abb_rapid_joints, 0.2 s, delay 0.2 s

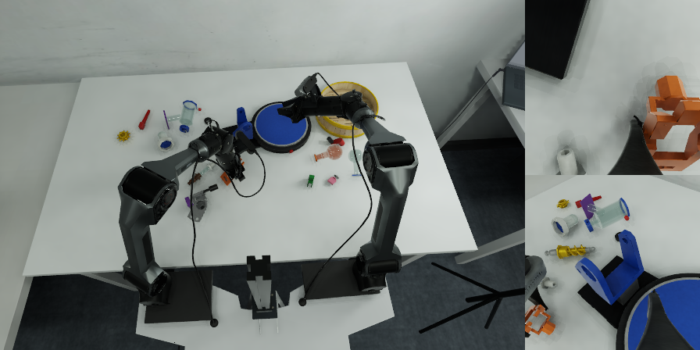R joints 1 120 -88 77 55 -92, 491 -99 161, 38 81 -45, 83 -51 -22, 31. L joints -32 113 -78 -2 51 26, 339 77 38, 8 -8 -99, -84 -55 -3, 41. Camera -144 -4 924, 46 -1 -89, -6 -100 -1
T_ROB_R: MoveAbsJ [1.5,119.6,-87.7,76.7,54.7,-92.5], vmax, fine, tool0;
T_ROB_R: g_MoveTo 31.3;
T_ROB_L: MoveAbsJ [-31.6,113.0,-77.6,-2.0,51.2,25.7], vmax, fine, tool0;
T_ROB_L: g_MoveTo 41.0;

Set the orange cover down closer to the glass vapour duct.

T_ROB_R: g_MoveTo 32.2;
T_ROB_L: MoveAbsJ [-30.9,113.6,-76.7,-2.6,49.7,26.2], vmax, fine, tool0;
T_ROB_L: g_MoveTo 26.9;
